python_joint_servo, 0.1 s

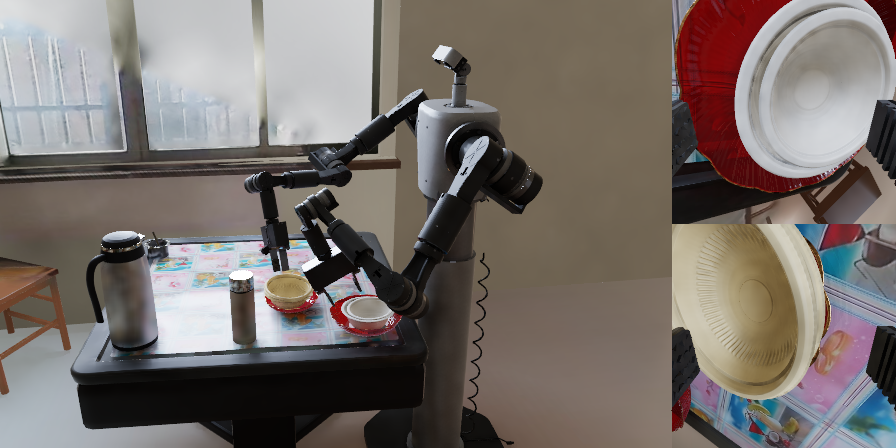R joints -35 101 56 -43 45 91 12, 559 35 99, -14 37 -92, 31 -86 -40, 80. L joints -125 -70 144 -107 -69 113 9, 381 269 111, -41 -11 -90, -89 -15 43, 80. Camera 567 1775 878, -10 -93 -34, -99 11 0
right.servo_j([-0.605, 1.759, 0.984, -0.753, 0.783, 1.597, 0.212])
right.gripper.move(0.080)
left.servo_j([-2.184, -1.228, 2.511, -1.861, -1.200, 1.979, 0.155])
left.gripper.move(0.080)

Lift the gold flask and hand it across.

left.servo_j([-2.115, -1.227, 2.382, -1.853, -1.238, 1.870, 0.269])
